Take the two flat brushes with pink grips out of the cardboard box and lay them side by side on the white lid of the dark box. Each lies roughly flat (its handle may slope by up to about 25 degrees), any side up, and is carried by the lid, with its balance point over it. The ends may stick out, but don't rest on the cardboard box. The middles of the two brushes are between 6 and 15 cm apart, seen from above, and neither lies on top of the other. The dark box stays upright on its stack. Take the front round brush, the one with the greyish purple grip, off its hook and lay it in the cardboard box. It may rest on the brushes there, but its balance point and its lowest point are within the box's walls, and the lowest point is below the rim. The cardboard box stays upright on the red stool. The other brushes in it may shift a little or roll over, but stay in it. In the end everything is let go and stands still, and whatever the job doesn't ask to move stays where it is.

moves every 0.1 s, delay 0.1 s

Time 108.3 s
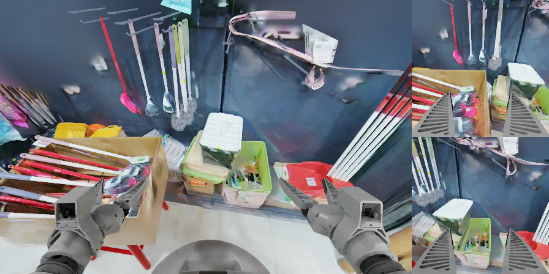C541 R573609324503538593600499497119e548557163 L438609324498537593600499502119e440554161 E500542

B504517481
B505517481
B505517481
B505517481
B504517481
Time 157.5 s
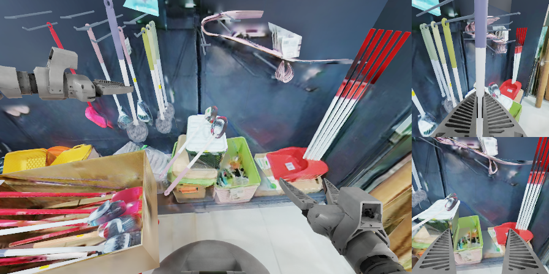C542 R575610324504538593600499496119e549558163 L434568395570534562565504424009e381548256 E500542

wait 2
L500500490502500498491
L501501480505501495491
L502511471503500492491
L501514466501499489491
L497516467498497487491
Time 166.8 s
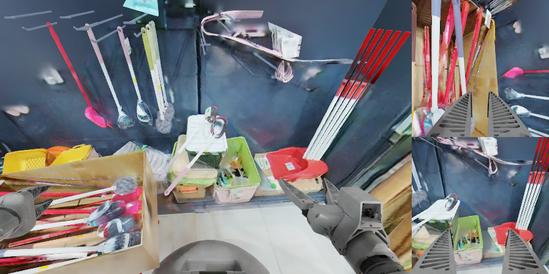C542 R575610324504538593600499496119e549558163 L373624322469561573492422562035e430579179 E500542

hold
hold
hold
hold
hold
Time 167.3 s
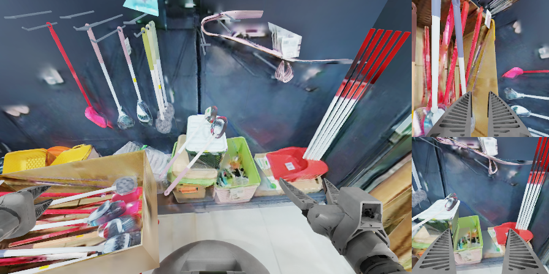C542 R575610324504538593600499496119e549558163 L373624322469561573492422562035e430578179 E500542

done
